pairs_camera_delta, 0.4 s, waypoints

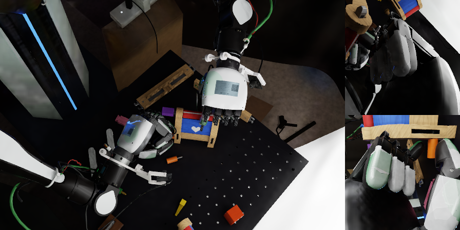R -8 51 939, 43 -13 89, -19 95 23, 18, tips 38 94 69, 39 51 73, 23 74 4, 40 72 -8, 55 70 -19. L 70 -1 866, -55 44 71, -1 85 -53, 16, tips 18 -92 79, 18 -48 81, 14 -73 18, 31 -73 7, 48 -74 -3. Camera 913, 0 -41 -91

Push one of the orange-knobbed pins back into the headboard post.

R: position x=-13 y=+0 z=+1 rotation rx=-0.1 ry=+0.1 rz=-0.1 grip=+8 thumb thumb_x=+0 thumb_y=+0 thumb_z=+0 index index_x=+0 index_y=+0 index_z=+0 middle middle_x=+0 middle_y=+0 middle_z=+0 | L: position x=-4 y=+0 z=+2 rotation rx=+0.3 ry=-0.6 rz=+0.4 grip=-16 thumb thumb_x=+0 thumb_y=+0 thumb_z=+0 index index_x=+0 index_y=+0 index_z=+0
